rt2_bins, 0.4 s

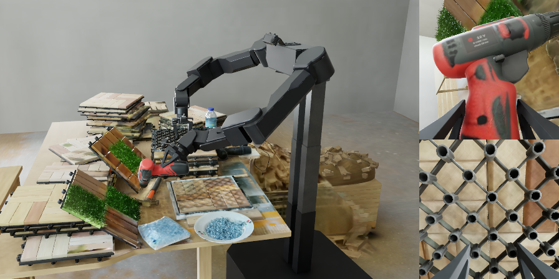R 421 -251 161, 5 20 -98, 97 -23 0, 52. L 609 138 177, 80 31 -52, -34 -48 -81, 57. Camera 984 1687 878, -32 -88 -34, -94 34 0

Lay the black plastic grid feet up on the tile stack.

0 128 130 120 129 128 128 225 129 129 121 128 128 128 213
